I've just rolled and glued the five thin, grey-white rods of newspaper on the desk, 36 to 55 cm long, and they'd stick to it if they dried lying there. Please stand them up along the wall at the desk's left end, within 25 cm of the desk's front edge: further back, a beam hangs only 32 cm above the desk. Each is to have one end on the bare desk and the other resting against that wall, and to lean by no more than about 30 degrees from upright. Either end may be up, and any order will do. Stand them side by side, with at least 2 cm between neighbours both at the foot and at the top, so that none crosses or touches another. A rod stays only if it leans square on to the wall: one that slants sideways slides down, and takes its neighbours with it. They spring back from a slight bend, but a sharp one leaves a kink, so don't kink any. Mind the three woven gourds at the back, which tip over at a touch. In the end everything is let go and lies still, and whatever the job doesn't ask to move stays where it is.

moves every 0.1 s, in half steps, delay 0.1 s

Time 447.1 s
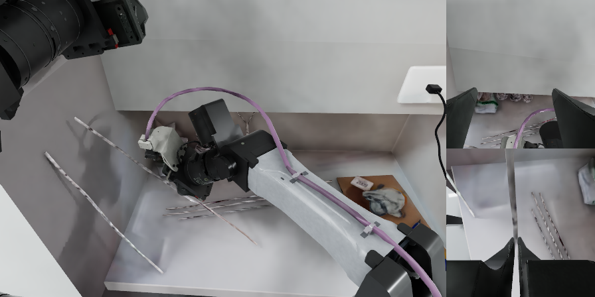C541 R473618354427560532526480595004 L462529352514495599597479485087

R424424468502518552500
R435436475500520546500
R463450484500518532500
R470460491500516527500
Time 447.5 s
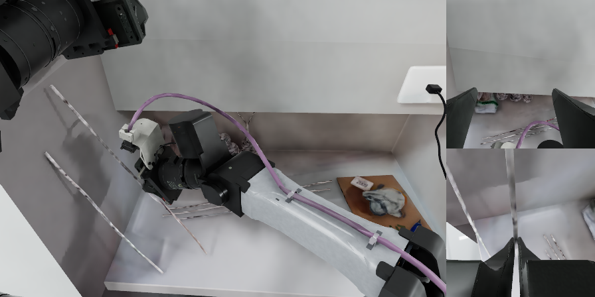C541 R459611351416541536533486593004 L462529352514495599597479485087

R468458498506516525500
R472462497507512523500
R481480500504510513500
R487494504502508508500
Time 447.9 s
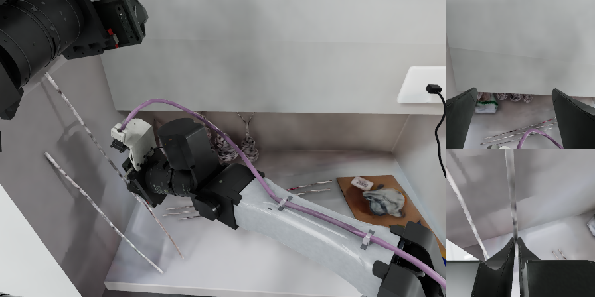C541 R452609349414530541540491591004 L462529352514495599597479485087

R487496504504506505500
R488488502506506504500
R490482501506504506500
R492484502506504506500
